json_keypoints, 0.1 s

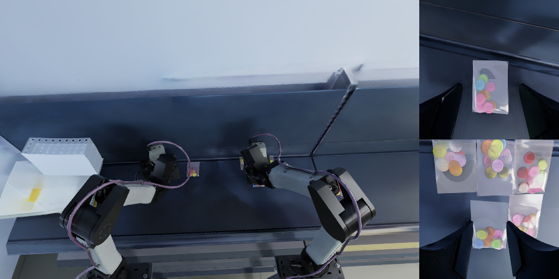R 332 -194 22, 56 -13 -82, 0 -99 16, 46. L 381 195 19, 80 18 -58, 22 -98 0, 80. Camera -89 15 914, 57 -2 -82, -5 -100 -1
{"right": {"points": [264.3, -177.9, 119.4, 332.0, -161.3, 16.3, 331.9, -226.3, 26.8]}, "left": {"points": [285.2, 173.9, 88.3, 391.7, 146.5, 19.3, 370.0, 243.6, 18.9]}}

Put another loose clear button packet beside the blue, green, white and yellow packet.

{"right": {"points": [265.5, -176.7, 122.0, 334.0, -166.2, 20.4, 333.6, -219.0, 28.8]}, "left": {"points": [285.0, 173.8, 88.2, 391.7, 145.9, 19.1, 369.7, 244.0, 18.7]}}
